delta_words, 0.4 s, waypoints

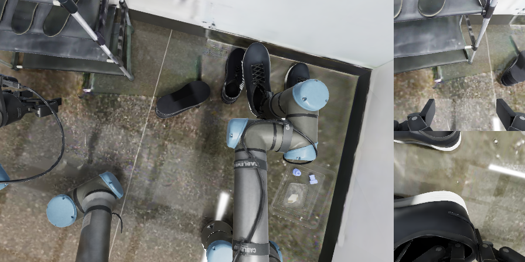R 234 833 144, -10 99 0, -4 0 -100, 16. L -442 657 166, 15 88 44, 96 -3 -27, 88. Camera 1079, 0 100 10, 100 0 0

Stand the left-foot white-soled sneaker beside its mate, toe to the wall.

R right 25 down 1 away 11 cw 7 tipleft 2 close 15
